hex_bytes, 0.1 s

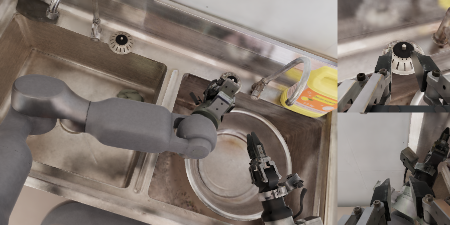R 335 665 160, -25 1 97, 11 99 2, 27. L 344 808 358, 51 50 70, 81 0 -59, 25. Camera 863, 18 94 30, 98 -19 0

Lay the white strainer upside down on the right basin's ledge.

800800800800800800AE38177D7733800800800B64
